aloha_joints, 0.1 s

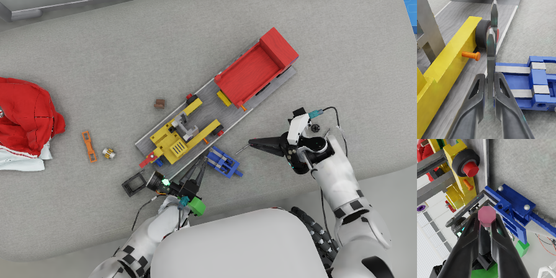R joints -14 -28 17 15 110 -17 51, 258 -119 50, 34 80 -49, -53 -27 -80, 9. L joints -22 21 -65 18 -23 12 -18, 241 6 43, 72 -66 -21, -69 -72 -9, 9. Camera 204 9 1023, 9 -3 -100, -22 -97 1
[-0.378, 0.370, -1.127, 0.323, -0.405, 0.209, -0.317, 0.21, -0.250, -0.482, 0.290, 0.267, 1.913, -0.303, 0.895, 0.22]

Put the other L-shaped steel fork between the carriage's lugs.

[-0.378, 0.369, -1.127, 0.324, -0.404, 0.209, -0.318, 0.54, -0.250, -0.482, 0.290, 0.267, 1.913, -0.303, 0.895, 0.00]
